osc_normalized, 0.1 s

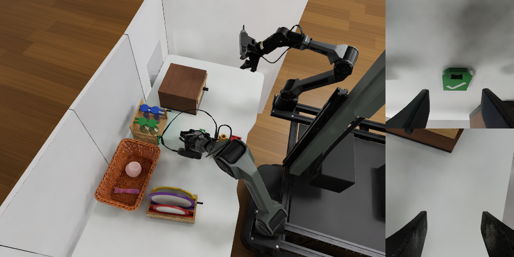R 242 -347 242, 51 -5 -86, 24 -95 19, 48. L 350 -28 35, 0 -64 -77, 100 2 -1, 48. Camera 206 568 1107, 15 -50 -85, -96 -29 0

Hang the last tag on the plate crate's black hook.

[0.000, 0.000, 0.000, 0.000, 0.000, 0.000, 0.03, 0.001, -0.008, -0.009, 0.000, 0.000, 0.000, 0.03]
